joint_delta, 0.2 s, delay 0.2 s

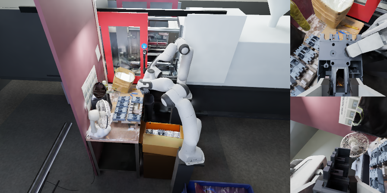R joints -8 -5 18 -160 132 99 -44, 429 -199 300, 53 84 12, 33 -8 -94, 31. L joints -18 23 -40 -105 24 143 34, 412 -143 318, 22 -29 -93, -85 -53 -4, 27. Camera 306 1344 1460, 5 -76 -64, -100 -7 0

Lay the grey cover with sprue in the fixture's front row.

R500500500500500500502489 L502505501501500516506501
